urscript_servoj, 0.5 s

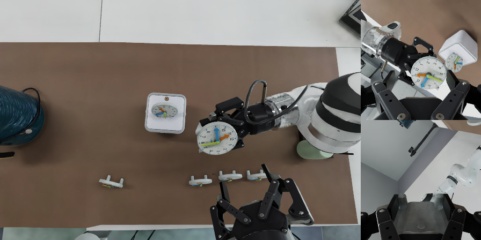R joints 4 11 3 -114 85 82 15, 489 -59 342, -30 95 1, -74 -22 -64, 69. L joints -2 2 -67 -95 42 113 66, 405 -121 416, 66 -4 -75, -44 79 -43, 86. Camera 467 7 765, 14 -1 -99, 0 -100 1
servoj([0.0709, 0.1906, 0.0538, -1.9812, 1.4762, 1.4393, 0.2586]) # right
rq_move(55) # right
servoj([-0.0323, 0.0344, -1.1730, -1.6590, 0.7301, 1.9703, 1.1485]) # left
rq_move(5) # left

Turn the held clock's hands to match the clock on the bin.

rq_move(114) # right
servoj([0.0622, -0.0073, -1.1038, -1.7831, 0.6907, 2.1576, 0.7937]) # left
rq_move(7) # left
